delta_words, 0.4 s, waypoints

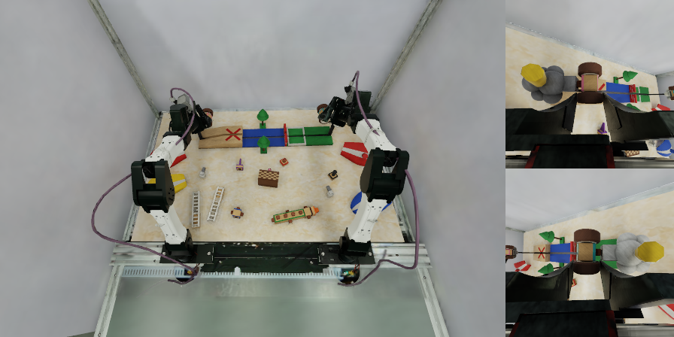R 291 799 701, -33 55 77, 86 50 1, 51. L -242 800 695, 22 44 87, 88 -48 2, 51. Camera 972, -3 87 49, 100 4 0

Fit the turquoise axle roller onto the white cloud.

R down 3 near 1 tipaway 0 close 41 L right 1 tipaway 0 close 41
